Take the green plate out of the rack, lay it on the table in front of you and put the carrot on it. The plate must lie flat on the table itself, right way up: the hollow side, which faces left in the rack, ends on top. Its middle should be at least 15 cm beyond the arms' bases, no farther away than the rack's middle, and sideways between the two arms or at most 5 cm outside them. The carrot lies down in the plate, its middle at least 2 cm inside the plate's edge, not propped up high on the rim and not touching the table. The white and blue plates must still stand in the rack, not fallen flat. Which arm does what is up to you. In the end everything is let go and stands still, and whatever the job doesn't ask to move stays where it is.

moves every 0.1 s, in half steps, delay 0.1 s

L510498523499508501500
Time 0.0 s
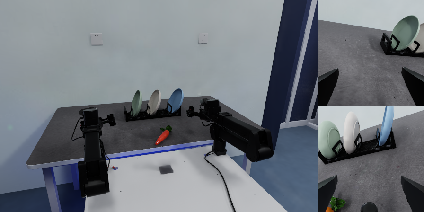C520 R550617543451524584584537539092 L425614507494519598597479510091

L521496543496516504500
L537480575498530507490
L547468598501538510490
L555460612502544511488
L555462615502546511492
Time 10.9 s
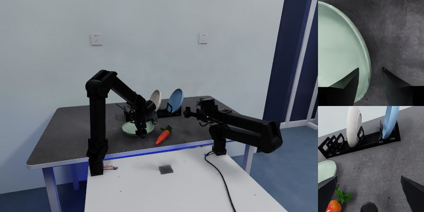C520 R542620538453537580587536534089 L473640522491589545515546413037

R443510463459542489491 L465450462499500501508
R442512461458544490494 L435464462
R437514455456542491492 L415476464497500503505
R437520452454542488495 L413478466
R438520451454540486493 L413480466
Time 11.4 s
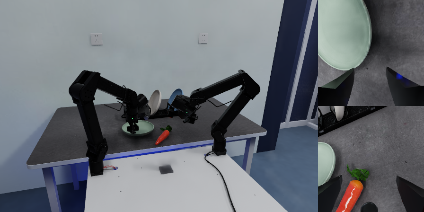C520 R524623528482569570596529496076 L458630514490588546517547413047

R440522447452538484495 L413480466
R441522446452536484492 L415482467497506500505
R441522446454534483494 L416482466497506500505
R453528459460530483493 L426484468497506500505
R466532472464524482500 L433484469497508500500
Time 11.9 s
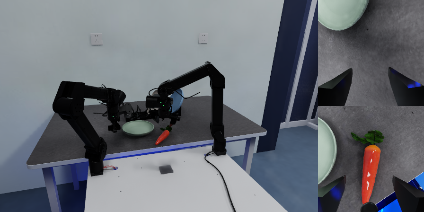C520 R505628516504591541592512463065 L436625507489588546518547414053

R483532491476516486500 L454488477497508500500
R496532504485510490500 L471492483499508499500
R504520507493506493500 L488498490499506499500
R504508502497502494500 L500498494499506499500
R506502500 L506500497
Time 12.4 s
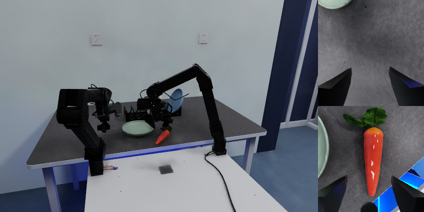C520 R502633516511595529589504454063 L428624504490589545516546413054

R507504499 L506498497
R510504499 L504498499
R508504500 L504498499
R507502499 L504498499
R506502500
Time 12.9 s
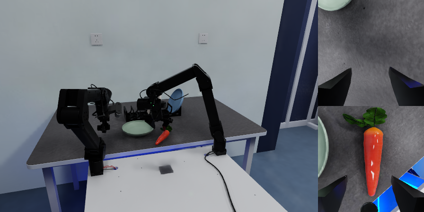C520 R502634516513595529589502454063 L428624504491589545516546413054

hold
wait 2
R504518507
R508536512
R508546517
R504542519
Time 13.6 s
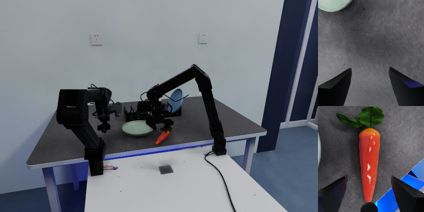C520 R505639517515595529589500454063 L429623504491589545515546412054

R502536517503502503500
R501522513
R500518511
R498518510
R500518508
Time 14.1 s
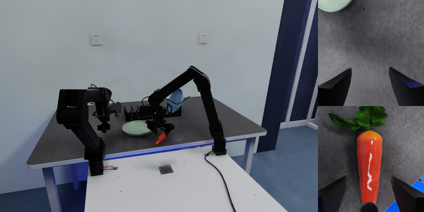C520 R506645519514595529588501453063 L429623504491589545515546412054

R501516507
R500516508
R500516508
R500514508
R501508507501498501460
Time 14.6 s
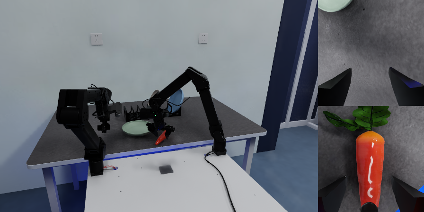C520 R506649520514595529588501453063 L429623504491589545515546412054

R500504506501500501460
R498500504501500501460
R497500503501500501468
R497500503501500501469
R497500503501500501470
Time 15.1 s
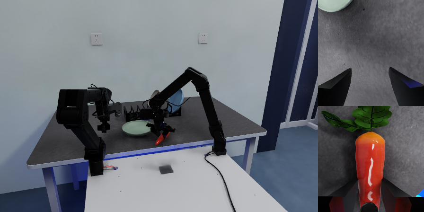C520 R506649521514595529588501453029 L429623504491589545515546412054

R499500501501500501471
R499500501501500501472
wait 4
R497480503
R494460503
R483434514500494500490
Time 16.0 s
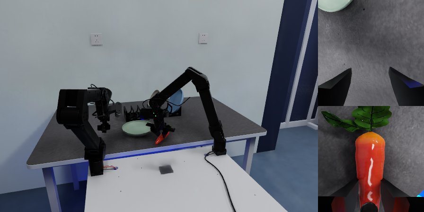C520 R505646521513595530588503453027 L429623504491589545515546412054

R475424520499490499490
R453440541499478496490
R434460556499468496490
R423482564497460494490
R418490565497456494490
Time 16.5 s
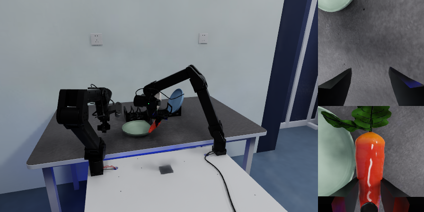C520 R491634533506595532595504469027 L429623504491589545515546412054

R419504562499454496490
R420514558497454497490
R433528546497462497490
R445538535496472498490
R463536518497484500490
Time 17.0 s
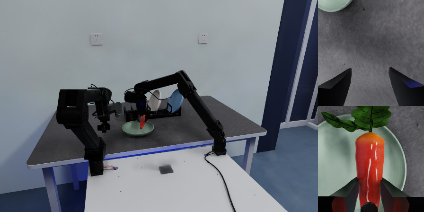C520 R474638546500594533600501499027 L429623504491589545515546412054

R473530512497490503490
R481516504497496503490
R487508501
R494504497
R496504496
